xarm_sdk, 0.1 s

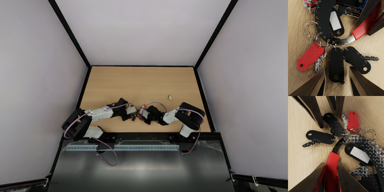R 160 11 14, 20 73 -65, 96 -27 0, 18. L 178 100 22, 13 -46 -88, -93 -36 6, 35. Camera -169 -7 950, 50 0 -87, 0 -100 0
right.set_servo_cartesian([160.4, 11.3, 14.5, -180.0, -49.6, 74.6])
right.set_gripper_position(168)
left.set_servo_cartesian([177.8, 100.3, 22.4, 176.4, -28.6, -67.0])
left.set_gripper_position(322)

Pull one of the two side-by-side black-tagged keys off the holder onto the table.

right.set_servo_cartesian([160.3, 11.3, 14.4, -179.9, -49.6, 74.6])
right.set_gripper_position(0)
left.set_servo_cartesian([178.7, 99.4, 17.6, 176.2, -29.0, -67.2])
left.set_gripper_position(319)
